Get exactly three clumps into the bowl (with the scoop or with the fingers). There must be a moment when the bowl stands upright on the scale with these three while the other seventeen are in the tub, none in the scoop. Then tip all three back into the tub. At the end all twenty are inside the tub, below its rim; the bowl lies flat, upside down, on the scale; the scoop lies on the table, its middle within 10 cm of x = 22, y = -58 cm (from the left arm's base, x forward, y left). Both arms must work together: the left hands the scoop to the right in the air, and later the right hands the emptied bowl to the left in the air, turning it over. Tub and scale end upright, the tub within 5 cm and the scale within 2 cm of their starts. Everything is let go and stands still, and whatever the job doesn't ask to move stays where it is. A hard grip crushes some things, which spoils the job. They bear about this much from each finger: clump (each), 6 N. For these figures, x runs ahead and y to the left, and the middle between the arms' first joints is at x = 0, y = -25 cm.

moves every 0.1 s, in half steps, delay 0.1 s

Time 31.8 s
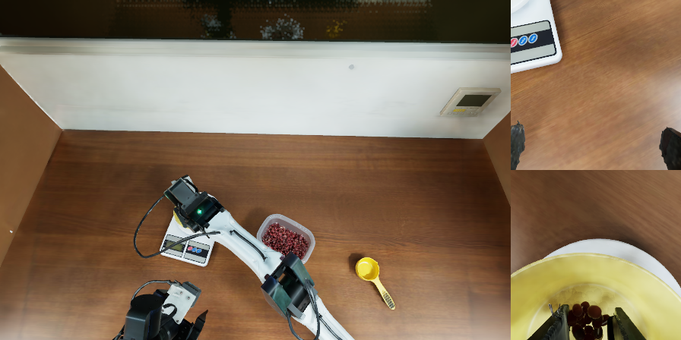C560 R451721343472584547585499553021 L461704273533577554586499449090

hold
R500500502500502502505
R500500502500502502505
hold
hold
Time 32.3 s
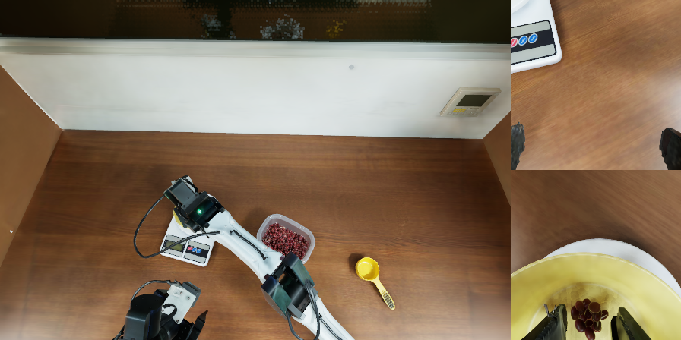C560 R451721343472584547585499553025 L461704273533577554586499449090

hold
hold
R502470500504500504500
R500438502506500508500
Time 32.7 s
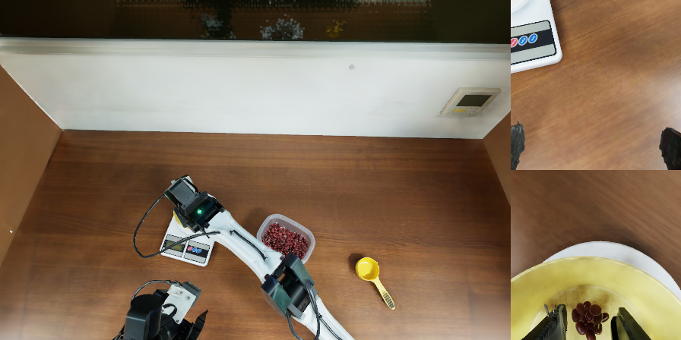C560 R450721344471583548585500553025 L461704273533577554586499449090

R516392497509506512500
R524340499513512519500
R583344486505536518500
R637376477497558512500
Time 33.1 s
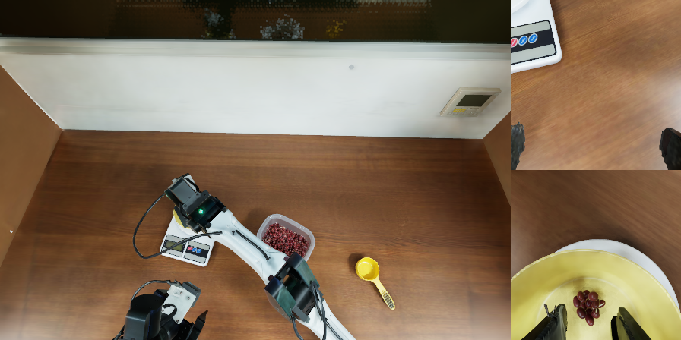C560 R453713342470582549586501551025 L461704273533577554586499449090

R679424467484576507500
R701458472478586503500
R711474473476592501500
R707472470476592501500
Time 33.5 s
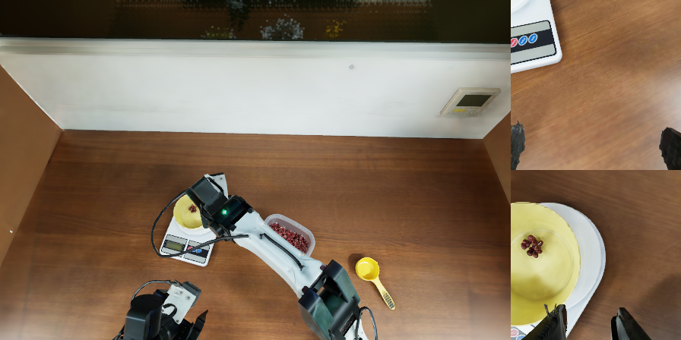C560 R478703334486588546598505520025 L461704273533577554586499449090

R699466466480592501500
R695464466482590503500
R653500474486572505500
R611536482488554505500
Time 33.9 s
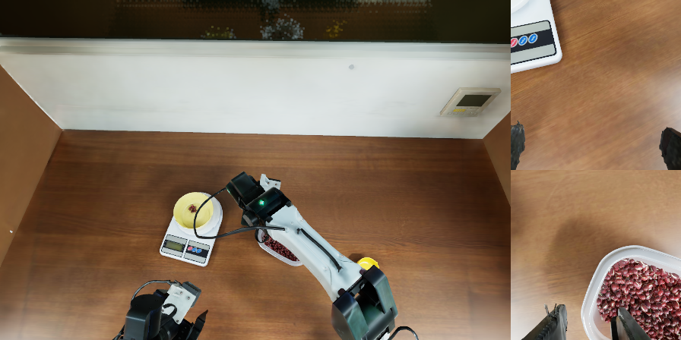C560 R509702327508594532597501475025 L461704273533577554586499449090

R559560485490532504500
R529562487490516506500
R514536491494508504500
R512518491496504502500
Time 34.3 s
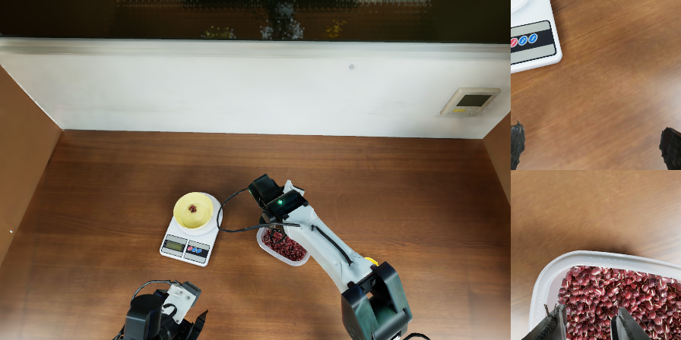C560 R519711326510596526591501459025 L461704273533577554586499449090

R512508497
R514506495
R514504497
R514504497
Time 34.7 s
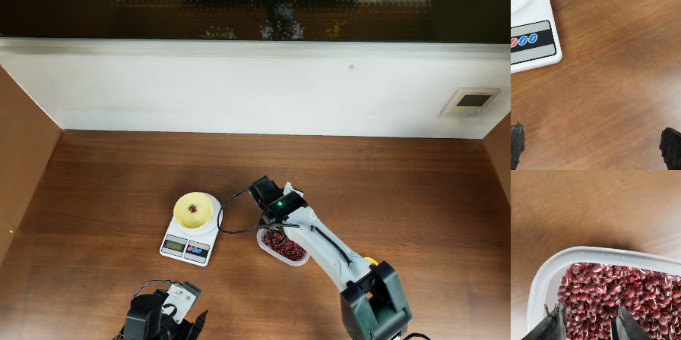C560 R518712325509596525591502459025 L461704273533577554586499449090

R512500499
R508498500
R506496500
R504496500
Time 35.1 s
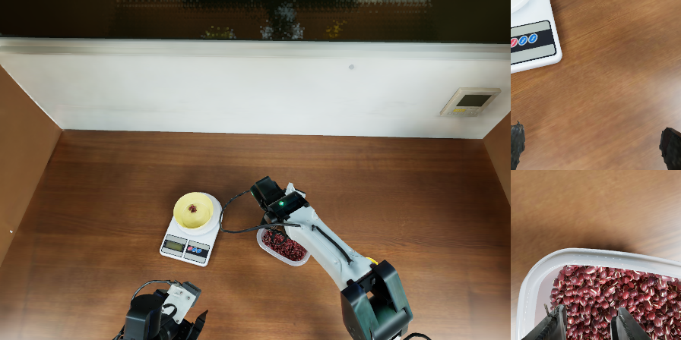C560 R520713325510596524591501458025 L461704273533577554586499449090

R502494502
R500494502
R500494502
R500494502
R500494502
R500494502
R500494502
R500494502
R500494502
R500496500
hold
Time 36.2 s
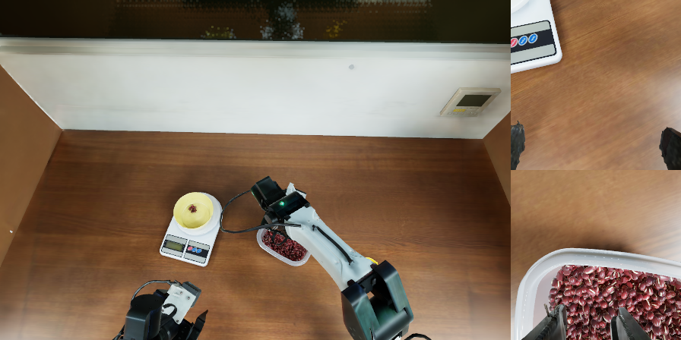C560 R520713325510596524591501458025 L461704273533577554586499449090

hold
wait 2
R502516502502500498492
R502532506502502498492
R506546504502502496500
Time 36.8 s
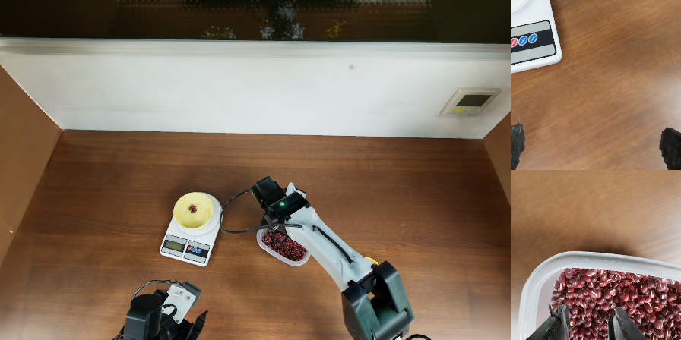C560 R520713326510596526590503457020 L461704273533577554586499449090

R508556502
R512562499498502494500
R512564499498502492500
R512556495496500492500
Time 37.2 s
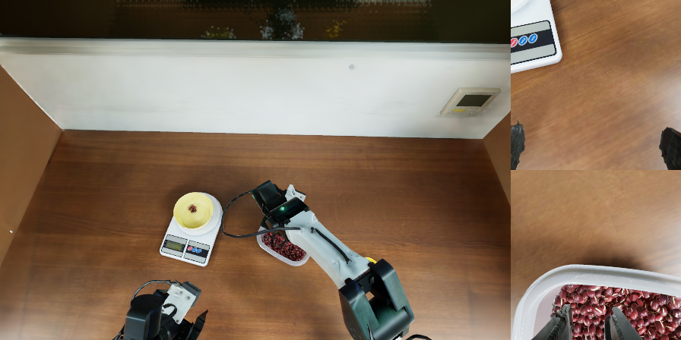C560 R520717328509595531590505457018 L461704273533577554586499449090

R510548492492500492500
R508540492490500493500
R508538494492500492500
R506536494492500494500
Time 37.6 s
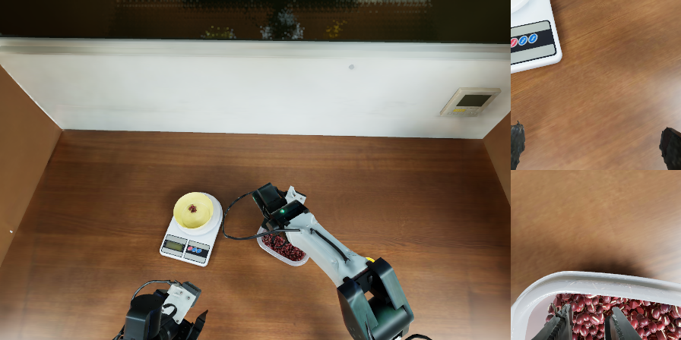C560 R520719328510594532590505457018 L461704273533577554586499449090

R506536494492500494500
R504530494492500496500
R502518496
R502506498
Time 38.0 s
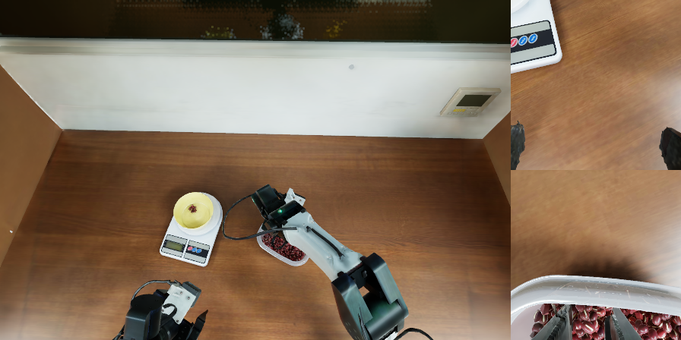C560 R521723327512595529590501457018 L461704273533577554586499449090

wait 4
R498506496498498498500
R500512494
R500514494496498498500
R500516494496498498500
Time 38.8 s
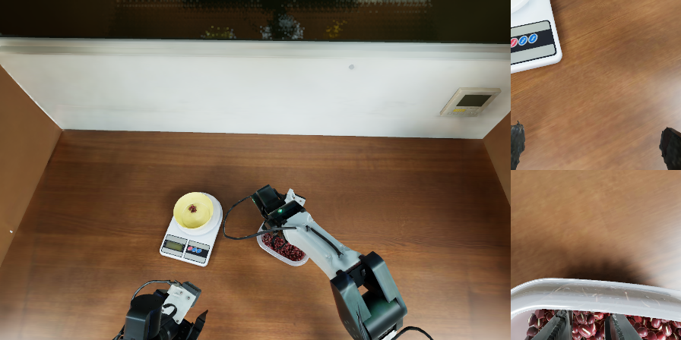C560 R521724327513595528590501456018 L461704273533577554586499449090

R500518494494498498500
R500512496
R498508496
R498504498
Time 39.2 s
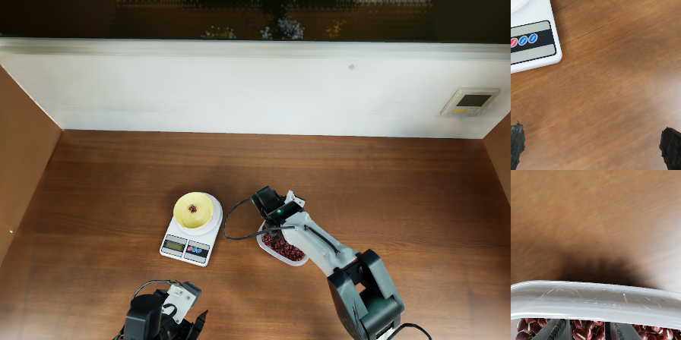C560 R522726326514596526590499456018 L461704273533577554586499449090

hold
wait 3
R498506498498498500507
R498510498498500498507
R498512500
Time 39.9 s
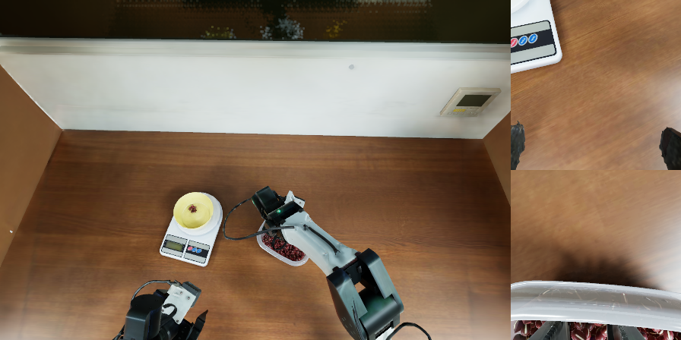C560 R522727326514596525590498457022 L461704273533577554586499449090

R498512502
R498504504
R496500504
R496500504
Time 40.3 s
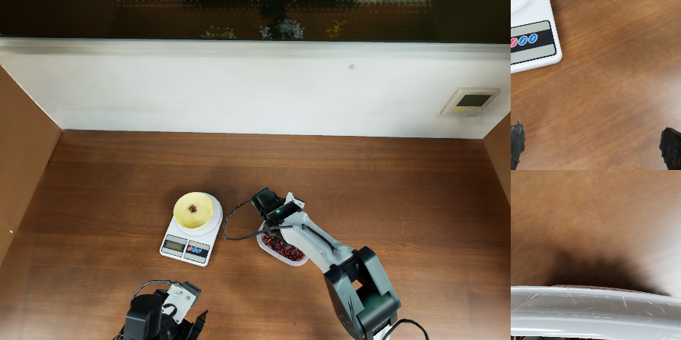C560 R522729326515596524590497457024 L461704273533577554586499449090

R496500504
R496500504
R496500504
R498500504
R498498502
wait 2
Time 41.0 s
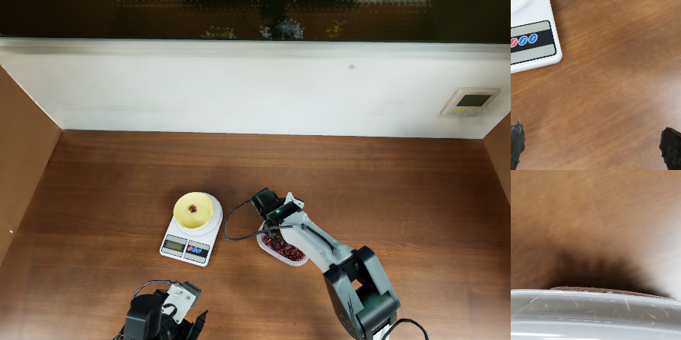C560 R522729326515596524590497457024 L461704273533577554586499449090

hold
hold
R500498502502502500495
R500498502502502500495
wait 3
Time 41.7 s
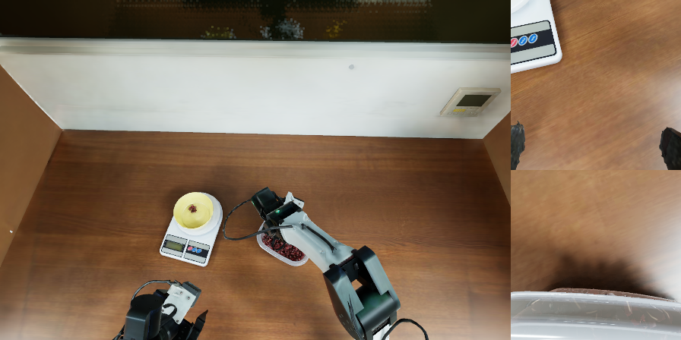C560 R522729326515596525590497456020 L461704273533577554586499449090

hold
hold
hold
hold
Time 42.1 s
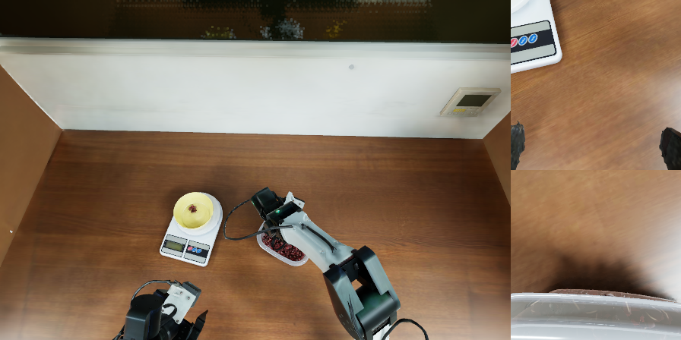C560 R522729326515596525590497456020 L461704273533577554586499449090

hold
R498474504504498504500
R494450508510498507500
R491416512519498511500
R487386517527498517500
R483364517531496518500
R483360513533494518500
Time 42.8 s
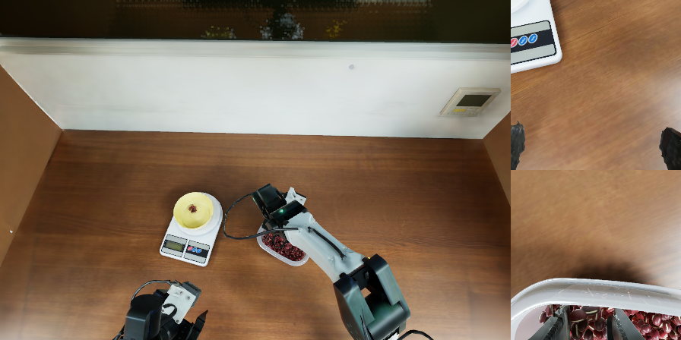C560 R521719328510594533589506456020 L461704273533577554586499449090

R437390517529474513500
R389414524528454505500
R341444530524432497500
R323466533521422489500
